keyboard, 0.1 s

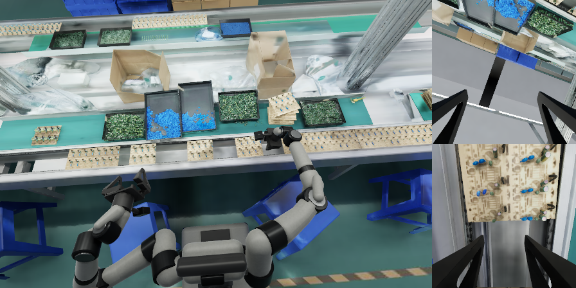R 256 1077 502, -25 97 -3, -6 1 100, 51. L -297 714 222, -7 39 92, -93 32 -21, 89. Camera 1090, -1 90 43, 100 2 0

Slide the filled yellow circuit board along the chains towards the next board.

R> a1 f4 L> x1
